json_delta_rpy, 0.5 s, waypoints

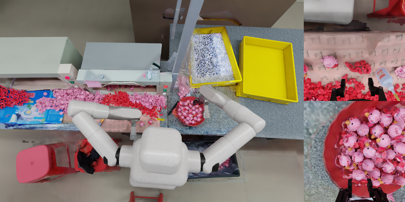R 417 -298 88, 0 0 -100, -15 99 0, 31. L 263 190 78, 9 11 -99, -10 99 11, 49. Camera 21 40 1277, 32 2 -95, 6 -100 1

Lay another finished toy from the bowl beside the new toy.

{"right": {"position": {"x": 0.6, "y": 0.1, "z": 30.7}, "rotation": {"roll": 0.0, "pitch": -0.1, "yaw": 0.0}, "grip": 0.35}, "left": {"position": {"x": 0.0, "y": 0.1, "z": 0.2}, "grip": 0.72}}
